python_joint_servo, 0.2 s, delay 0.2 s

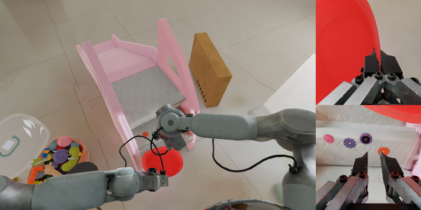R joints 34 68 -68 99 -32 37 -66, 495 44 447, 31 13 -94, -50 87 -5, 16. L joints 158 33 -97 -130 -37 40 8, 322 34 357, 25 -45 -86, -95 5 -30, 4. Camera 116 68 1222, 59 -3 -81, -5 -100 0
right.servo_j([0.589, 1.193, -1.192, 1.724, -0.561, 0.651, -1.156])
right.gripper.move(0.016)
left.servo_j([2.766, 0.578, -1.685, -2.268, -0.653, 0.693, 0.139])
left.gripper.move(0.004)

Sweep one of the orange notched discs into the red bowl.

right.servo_j([0.636, 1.253, -1.256, 1.697, -0.577, 0.667, -1.138])
right.gripper.move(0.015)
left.servo_j([2.830, 0.777, -1.648, -2.134, -0.878, 0.714, -0.152])
left.gripper.move(0.000)
